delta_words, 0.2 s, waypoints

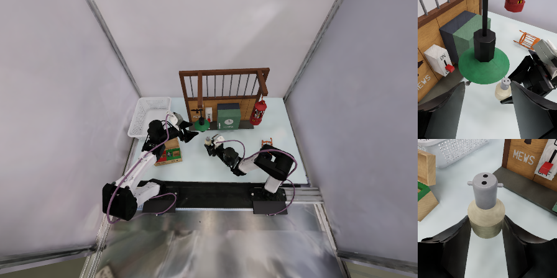R -21 830 453, -65 5 76, 76 -1 65, 39. L -98 684 464, 87 7 50, 50 -5 -86, 64. Camera 961, -2 86 50, 100 2 0

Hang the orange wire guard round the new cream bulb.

R left 7 up 9 away 9 tipaway 1 tipleft 2 close 39 L right 1 up 27 away 6 tipaway 4 ccw 1 tipright 2 open 1
